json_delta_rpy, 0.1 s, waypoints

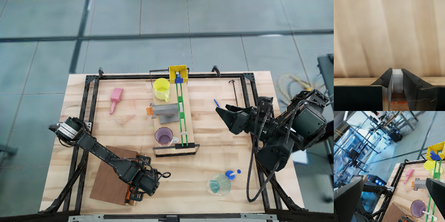R -54 -161 476, 62 75 -22, 43 -56 -70, 80. L -218 131 42, -2 -12 -99, -98 20 0, 12. Camera -304 5 1036, 40 1 -92, -1 -100 -2

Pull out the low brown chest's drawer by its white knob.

{"right": {"position": {"x": 0.1, "y": 0.8, "z": 0.0}, "rotation": {"roll": 0.1, "pitch": 0.0, "yaw": 0.3}, "grip": 1.00}, "left": {"position": {"x": -4.0, "y": -10.6, "z": 0.0}, "rotation": {"roll": 0.2, "pitch": 0.1, "yaw": 0.3}, "grip": 0.00}}
